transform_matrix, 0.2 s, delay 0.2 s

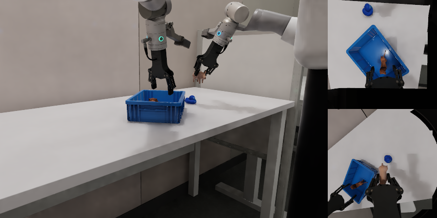R 506 -137 135, 49 13 -86, -29 -91 -30, 29. L 469 89 100, 18 -27 -95, -98 -14 -14, 69. Camera -158 600 219, 75 -62 -23, -64 -77 1
right matrix: 0.823 -0.287 0.490 0.506 -0.394 -0.910 0.130 -0.137 0.408 -0.300 -0.862 0.135; gripper: 0.029
left matrix: 0.090 -0.980 0.175 0.469 -0.955 -0.135 -0.266 0.089 0.284 -0.143 -0.948 0.100; gripper: 0.069

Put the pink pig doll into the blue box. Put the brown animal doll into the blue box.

right matrix: 0.868 -0.151 0.472 0.516 -0.272 -0.942 0.198 -0.075 0.415 -0.301 -0.859 0.139; gripper: 0.000
left matrix: 0.088 -0.980 0.178 0.467 -0.953 -0.135 -0.272 0.106 0.290 -0.146 -0.946 0.150; gripper: 0.072
